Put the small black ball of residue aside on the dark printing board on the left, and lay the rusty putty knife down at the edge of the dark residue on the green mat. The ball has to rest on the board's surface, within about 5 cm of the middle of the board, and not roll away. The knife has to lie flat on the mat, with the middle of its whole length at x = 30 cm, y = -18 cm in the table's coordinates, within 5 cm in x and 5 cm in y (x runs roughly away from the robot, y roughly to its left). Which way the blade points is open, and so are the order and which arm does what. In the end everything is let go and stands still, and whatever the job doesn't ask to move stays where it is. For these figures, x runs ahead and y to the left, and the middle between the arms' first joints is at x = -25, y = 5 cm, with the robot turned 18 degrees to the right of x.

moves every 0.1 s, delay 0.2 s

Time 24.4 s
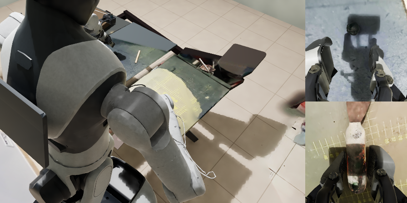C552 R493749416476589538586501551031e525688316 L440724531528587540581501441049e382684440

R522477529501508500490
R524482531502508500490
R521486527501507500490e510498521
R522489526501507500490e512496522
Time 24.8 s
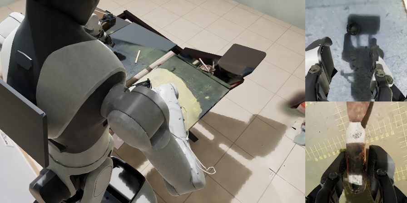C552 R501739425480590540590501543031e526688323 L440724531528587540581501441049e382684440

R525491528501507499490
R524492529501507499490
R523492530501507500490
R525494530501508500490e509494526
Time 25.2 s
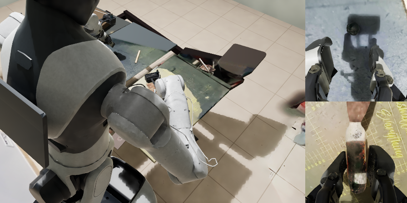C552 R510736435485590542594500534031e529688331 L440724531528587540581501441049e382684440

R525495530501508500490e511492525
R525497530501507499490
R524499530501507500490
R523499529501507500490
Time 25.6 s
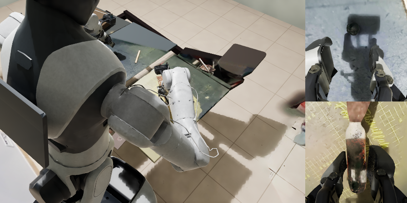C552 R519735446490590543597500523031e531686341 L440724531528587540581501441049e382684440

R524501529501508500490
R524502530501508500490
R522503527500507500490e503490526
R522506526500507500490e502490525
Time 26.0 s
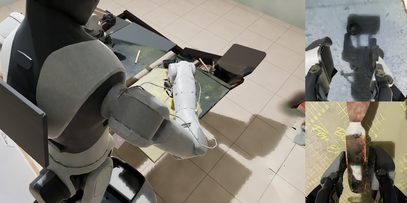C552 R529737457494589544599500513031e531685350 L440724531528587540581501441049e382684440

R520508524501506499490
R515507520501505500490
R510508515
R508508512
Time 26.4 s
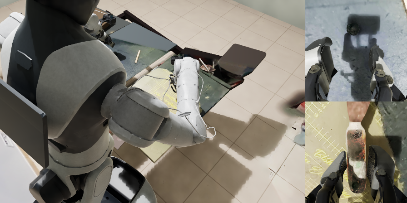C552 R537740465498589545600500505030e531682359 L440724531528587540581501441049e382684440

R507508510
R505505509
R503502506
R502501505
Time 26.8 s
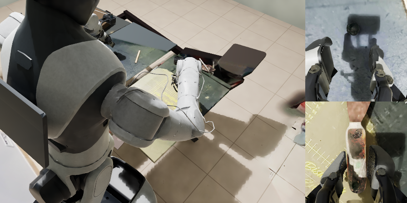C552 R540745469499589545600500502030e530680364 L440724531528587540581501441049e382684440

R501503504
R500504504
R500504504
R501503504
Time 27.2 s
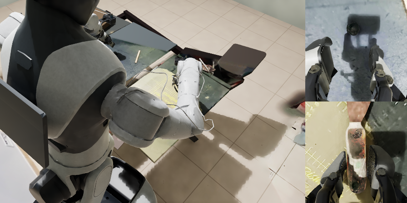C552 R541748470499589545600500502030e529679366 L440724531528587540581501441049e382684440

R501501504
R500500502
hold
hold
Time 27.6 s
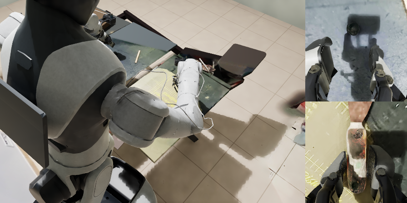C552 R542749471499589545600500502030e529679367 L440724531528587540581501441049e382684440

hold
R499500501500500500530
R500500501500500500530
R500500501500500500525
R500499501500500500507
hold
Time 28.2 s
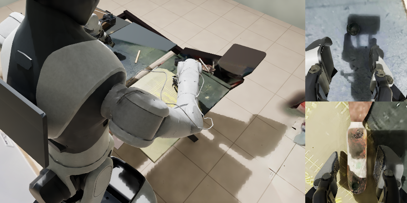C552 R542749471499589545600500502055e528679367 L440724531528587540581501441049e382684440

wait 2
R500487498
R500475496
R501465492
R500463486
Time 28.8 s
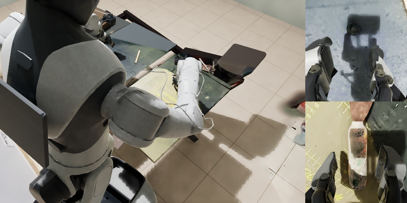C552 R541746471499590545600500502059e529679366 L440724531528587540581501441049e382684440

R501458481
R500454478
R501472487
R500492496
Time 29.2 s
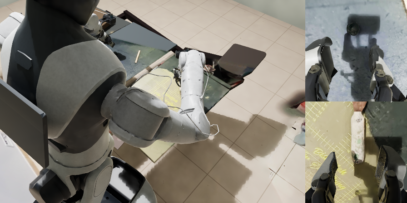C552 R541732466499590544600500502059e533679360 L440724531528587540581501441049e382684440

R499502498
R500502498
R500501498
hold
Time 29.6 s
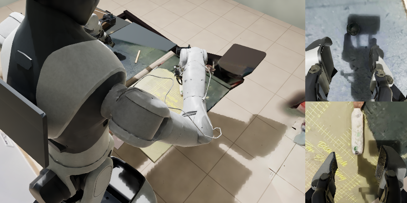C552 R542724463499589545600500502059e535679357 L440724531528587540581501441049e382684440

hold
hold
hold
hold
hold
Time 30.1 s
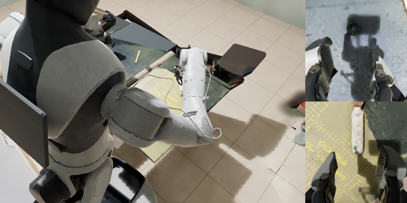C552 R542725463499589545600500502059e535679357 L440724531528587540581501441049e382684440

hold
hold
hold
hold
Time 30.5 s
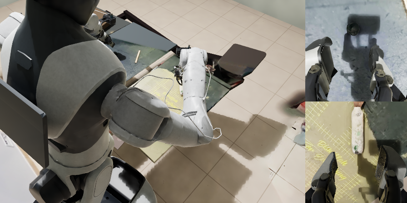C552 R542725463499589545600500502059e535679357 L440724531528587540581501441049e382684440

hold
hold
hold
hold
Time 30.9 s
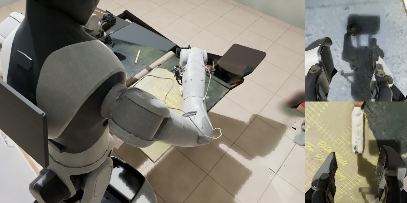C552 R542725463499589545600500502059e535679357 L440724531528587540581501441049e382684440

done
